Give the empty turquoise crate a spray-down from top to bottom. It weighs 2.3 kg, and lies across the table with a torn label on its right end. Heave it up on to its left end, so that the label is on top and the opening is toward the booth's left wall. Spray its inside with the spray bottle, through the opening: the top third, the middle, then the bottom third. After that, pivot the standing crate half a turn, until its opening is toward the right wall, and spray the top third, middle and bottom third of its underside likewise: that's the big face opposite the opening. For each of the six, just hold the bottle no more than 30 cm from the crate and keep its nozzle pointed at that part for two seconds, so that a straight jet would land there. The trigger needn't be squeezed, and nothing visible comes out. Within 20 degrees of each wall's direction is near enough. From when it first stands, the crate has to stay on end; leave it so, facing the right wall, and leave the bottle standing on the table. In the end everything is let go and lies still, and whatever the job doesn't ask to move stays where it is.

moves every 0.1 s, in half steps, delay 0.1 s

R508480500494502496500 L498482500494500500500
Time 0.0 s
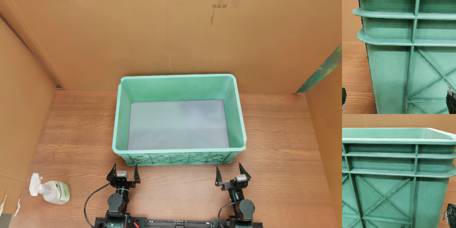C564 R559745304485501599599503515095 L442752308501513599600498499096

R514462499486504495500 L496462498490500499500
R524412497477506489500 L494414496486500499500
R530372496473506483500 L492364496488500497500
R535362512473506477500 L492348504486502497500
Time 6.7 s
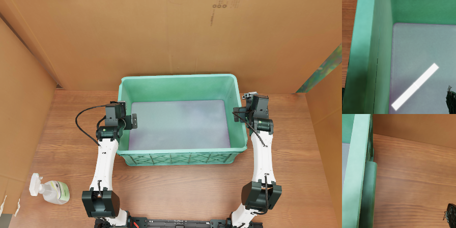C564 R591733368516575565598479500095 L443737361500580561600498503096

R634504463497516488500 L652492490501518480500
R636504461497514486500 L654492490501516480500
R608504466497512486500 L628490491501516480500
R608506464495512486500 L628486491501514482500
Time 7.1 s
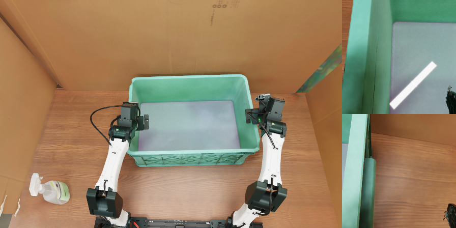C564 R604732365518574565598479497095 L455738360501580560600497501096

R612508462495512488500 L632486491501514482500
R612508462495512488500 L632486489503514482500
R624508459495514488500 L643484486503516480500
R626508461493514488500 L647482486503516480500
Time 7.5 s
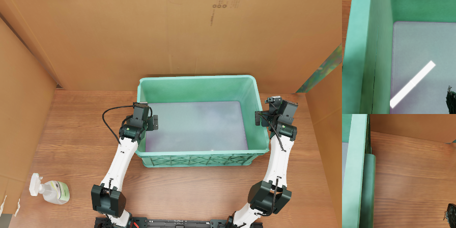C564 R616732362520573565597478496095 L467739360500580560600498502096

R616510464493512488500 L637482487503514480500
R618508460495512486500 L639482483503514480500
R620508458495512486500 L643482478503514482500
R614508460495512488500 L635482479503514482500
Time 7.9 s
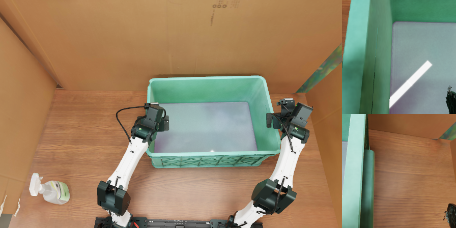C564 R628732359522573565597476494096 L480739359500580560600499502096

R618508458497514488500 L641480476503514480500
R620506454497514486500 L643478474505514480500
R612506456499514486500 L635478475505514482500
R618506456499514486500 L641478472507514482500
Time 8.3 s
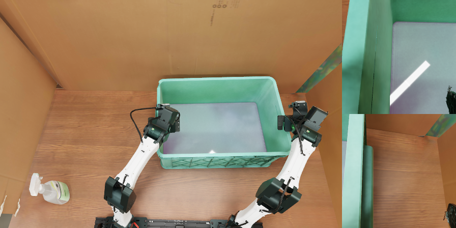C564 R639731356525571566596475491096 L490740358500580560600498502096

R620508456499514486500 L645476470507514482500
R612508458497514486500 L635476471505512482500
R614506456499516486500 L639476469505514482500
R618504456499516486500 L642476466505512482500
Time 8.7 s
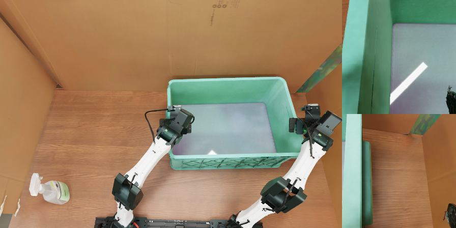C564 R651731352529569566595472488096 L503739357500579562600498502096

R610506458499514488500 L634478467507512482500
R610506456499514488500 L634478465507514482500
R606506456499514488500 L632480463505514484500
R596506459497514488500 L620480466505512484500
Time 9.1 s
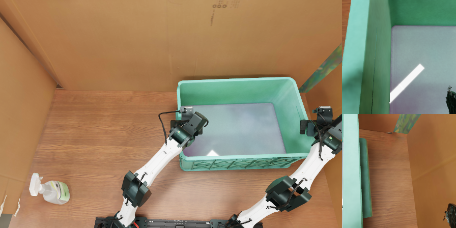C564 R663730350533566568594469484096 L515739355501577564600498501096

R586506459497514490500 L612482466505512484500
R537506474498506494500 L559480477505508486500
R491510490498498500500 L515478487505504490500
R460508502500494502500 L482478495508500494500
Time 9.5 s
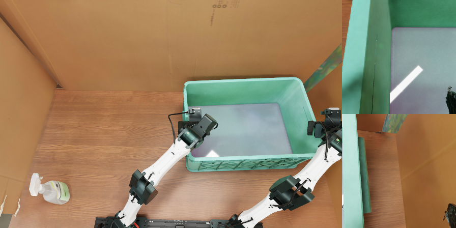C564 R669731349535565568593468482096 L521739354501576565600498502096

R449480481507498516500 L469440474506502496500
R442436461517504527500 L455404454
R445414451526506531500 L439396447506498498500
R449418453530508532500 L434396457516494493500
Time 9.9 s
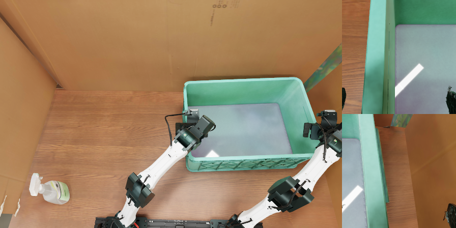C564 R662726345530565570595478480096 L515729349502575566600496501096

R459444452526508535500 L428416460516492497500
R461472454522508539500 L412462467512486505500
R462484456520506539500 L403494477513482509500
R459482454520506539500 L393510482513478511500
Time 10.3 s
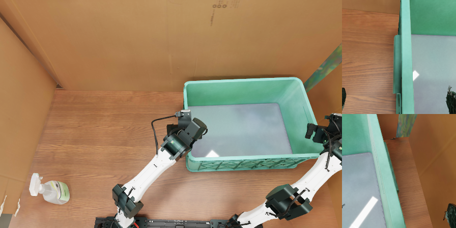C564 R658723339524563573596494474096 L507722344502571570600494504096

R468478466517502527500 L417504486511484511500
R466476466519502527500 L415500485513484511500
R464482462520504529500 L409502485513482511500
R462482456522506533500 L393508480513480513500
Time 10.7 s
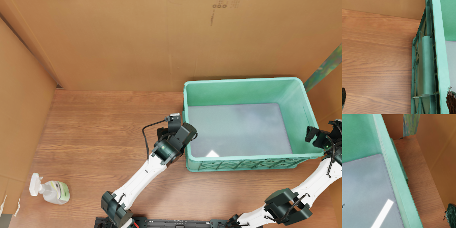C564 R655722334518562577595509471096 L495724342495568573599496511096

R470478468519504523500 L417500484513484509500
R468476468519502525500 L417502482513484511500
R466480466519502527500 L411508481513482511500
R466484456522504531500 L393514478511480513500
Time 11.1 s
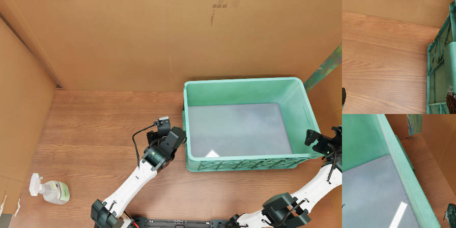C564 R652721328513558580592524468096 L482725340487563577598497519096

R470482468517504523500 L417506482509484512500
R468480468519502525500 L419504480511484511500
R464480464519502527500 L413510479511484513500
R464482456522504531500 L396516474511480515500
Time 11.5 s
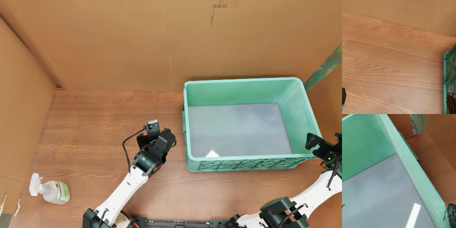C564 R649720323510554584587537466096 L470725338480558579597498526096

R470480468519504523500 L421510478509484514500
R466480470519502523500 L421512478507484514500
R464484466519502527500 L415516479509484514500
R464486456522504531500 L398520473509480514500
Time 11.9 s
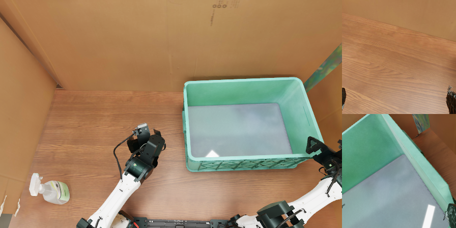C564 R647719319507550586581547466096 L461726337474553581595498532096

R470484468517502525500 L423514474507486512500
R466484470519502525500 L425516474505486514500
R464486466519502527500 L419520474507484514500
R462488458522504533500 L402524471507480514500
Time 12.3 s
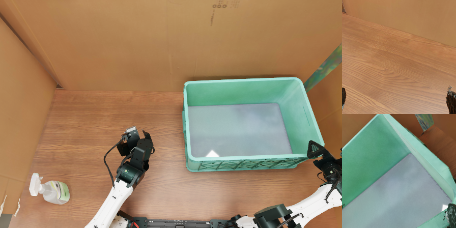C564 R644719314505544590572561466096 L447727334465546582592498540096

R468484470517502523500 L429520476503486512500
R467488474519502525500 L428522474503486512500
R466494472519502527500 L423526474505486512500
R464500464522504533500 L408530467505484512500
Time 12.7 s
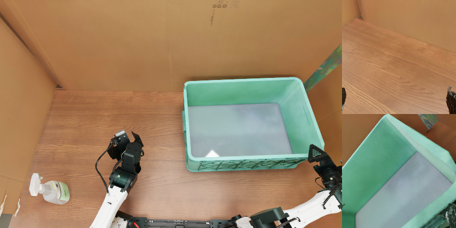C564 R642718310504539592565569468096 L436727332457540581588498548096

R471496474517502525500 L438526473499490510500
R469498476517500527500 L444528473499492510500
R469502476519502527500 L438530471503490510500
R466508472522504531500 L422534462503484510500
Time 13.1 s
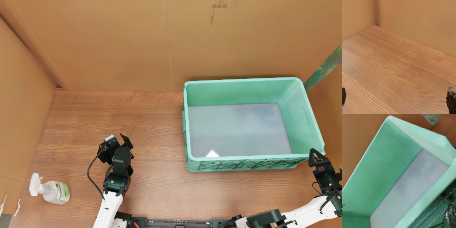C564 R640719307503532595556578472096 L424728329449535579584499555096

R469504478515502527500 L446530469498490508500
R469508480516500531500 L450532467498490506500
R471514482518502531500 L442532461500488508500
R469522478520504535500 L427534452502484508500
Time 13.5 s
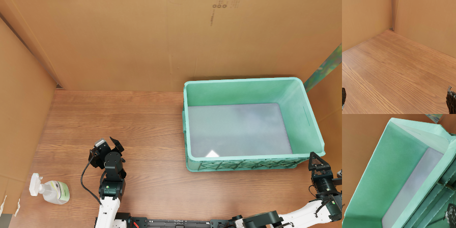C564 R639722304503525597545586477096 L411730323439529574577499564096

R469514482516502531500 L452532465498490506500
R469518484516500533500 L458534462496490506500
R471522484518502533500 L452534457498488506500
R469534482518502539500 L437534443500482506500
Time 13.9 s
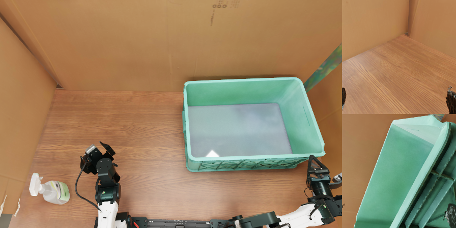C564 R637725303504517599536592483096 L402732317431525568570499571096

R471528484512502537500 L460532458498488504500
R471530486512502539500 L464532458498488504500
R473530485514502537500 L457534448498486504500
R471538484516502543500 L446536435498480506500
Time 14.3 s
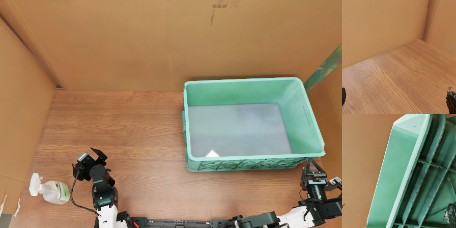C564 R636728302505509599526596489096 L393733309423521561562499578096

R473534485510502542500 L467532454498488504500
R475542487510502546500 L469534454496488504500
R479544487512502541500 L463534444498484504500
R479556485513504549500 L454536430498480504500
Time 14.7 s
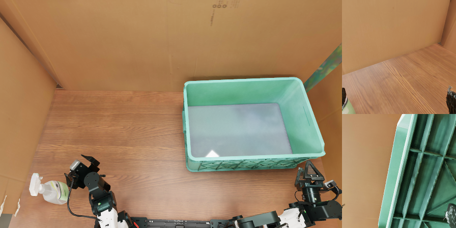C564 R634730301506503600519598496096 L386734302418518554554499584096

R483554487507502548500 L471534453496488502500
R487538489502502540500 L474534455496488502500
R491522490501500524500 L467534448498486502500
R491516490501500512500 L461538436498482502500
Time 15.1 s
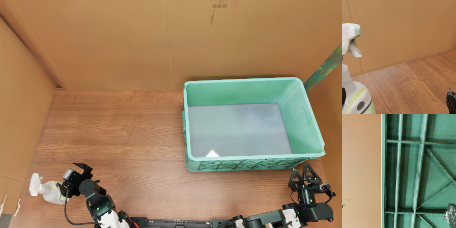C564 R633735301506501600502600499096 L379736292411515544544499590096

R489518491499500510500 L473534453498488502500
R489518491498500508500 L482534465496492500500
R492512492 L484534467496494500500
R494504494 L482534467496492498500
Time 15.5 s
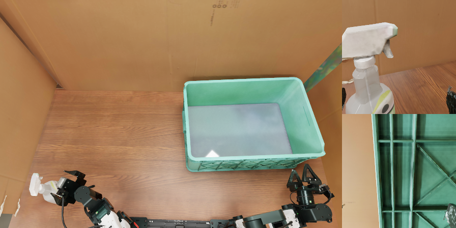C564 R632737300507501600497600499096 L373737284407511535535498594096

R494500498 L487534473496494498500
R496496500 L491532478
R496496500 L493534482496498496500
R496496500 L495534486496498496500
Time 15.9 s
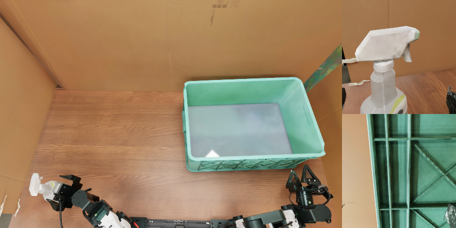C564 R632738299507501600496600499096 L370737280405510531531498595096

R498496500 L495534486
L495534484496496496500
L497534484
L499532490
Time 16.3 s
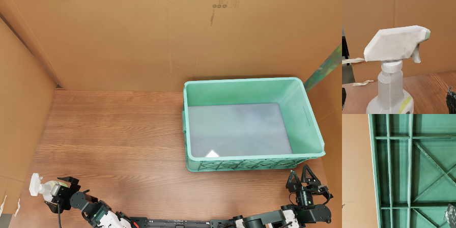C564 R632737299507501600497600499096 L369737278405509529529498596096

L504530492
L506528496
L506530496
L506530496
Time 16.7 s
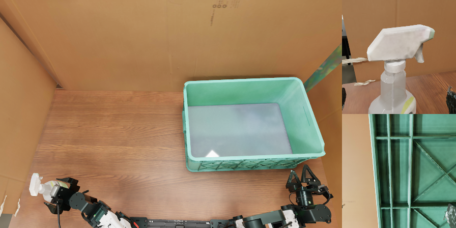C564 R632737299507501600497600499096 L369738277405510529529498596096

L506530496
L504522498
L502512500
L500506500
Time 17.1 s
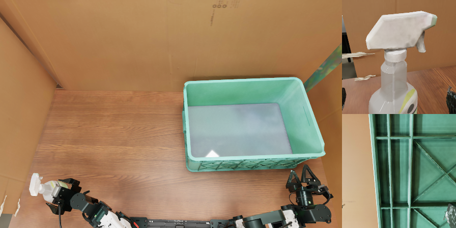C564 R632737299507501600497600499096 L369742277405512529529499596096

hold
hold
hold
hold
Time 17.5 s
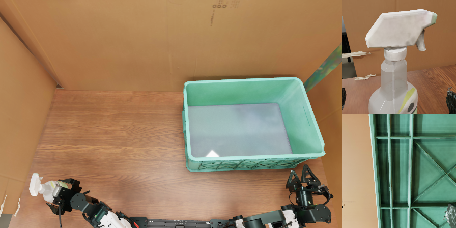C564 R632737299507501600497600499096 L369741277405511529529499596096

hold
R507496512 L480506503
R511494523500498500500 L460514506
R520492531 L446528509
R528490539500498500500 L445528513
R530496542 L445516519
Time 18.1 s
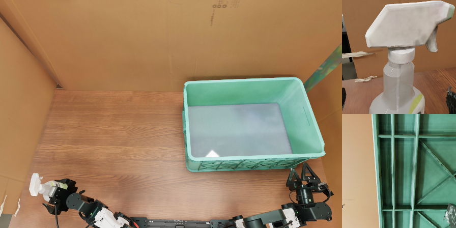C564 R632736303504501600499600499096 L360748277405514527527500596096

R530498542 L441506525
R526500545 L437494527502504506500
R524502545 L433492528502502506500
R522502533 L453488521
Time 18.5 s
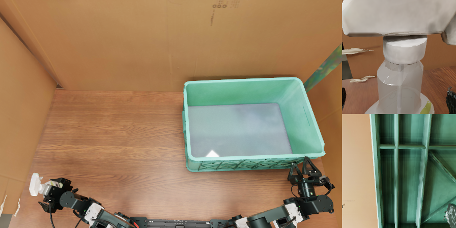C564 R634735310503501600499600499096 L352752280405515528528500596096

R521504525 L461484516
R519502523 L465478514504502508500
R517504521 L469478514504500506500
R517504515 L479480511
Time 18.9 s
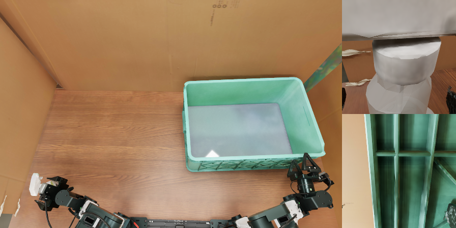C564 R634735312503501600499600499096 L349753281405515528529500596096

R517504511 L484474509504500506500
R517504511 L486476509502500506500
R517504509498502502460 L486478509502500506460
R517504509498502502460 L486478509502500506460
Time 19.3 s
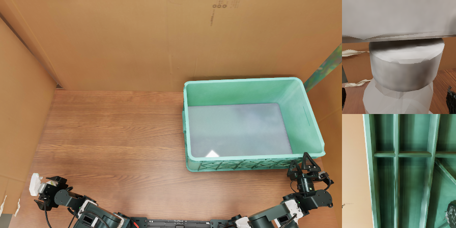C564 R635737312504502600496600498066 L348752282405514529529500596068

R513494509500502498460 L490482507502500504460
R508488508502500496460 L492484504502500504460
R504496508502500500460 L494484504502500504460
R502496506502500500460 L494484502502500504460
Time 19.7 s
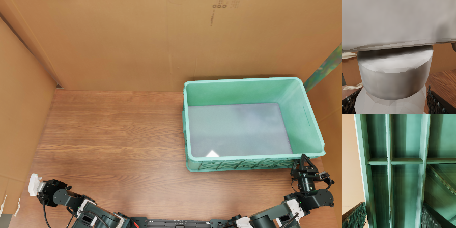C564 R636736312504502600497600498046 L347752282405514529529500596059

R502496506500500500460 L496484502502500504460
R502486504500500496490 L496474502
R502474502502500492490 L498464502
R498464500501500488490 L500454500504500506490
